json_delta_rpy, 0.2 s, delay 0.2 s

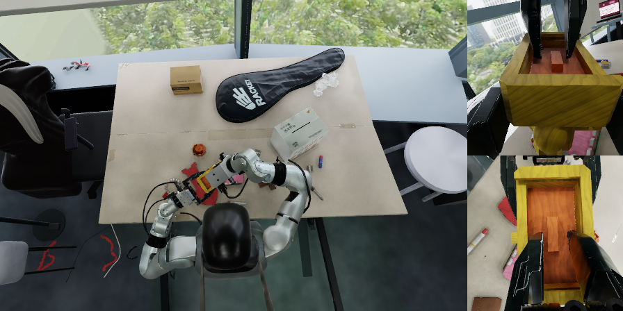R 229 34 208, -5 55 -83, 80 52 30, 21. L 219 64 181, 51 -85 13, -78 -52 -33, 62. Camera 3 -15 1039, 33 -2 -94, -6 -100 0

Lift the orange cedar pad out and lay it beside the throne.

{"right": {"position": {"x": -0.9, "y": -0.3, "z": 1.2}, "rotation": {"roll": 0.0, "pitch": -0.1, "yaw": 0.1}, "grip": 0.00}, "left": {"position": {"x": 0.2, "y": 0.1, "z": -0.1}, "rotation": {"roll": 0.0, "pitch": 0.0, "yaw": 0.1}, "grip": 0.26}}
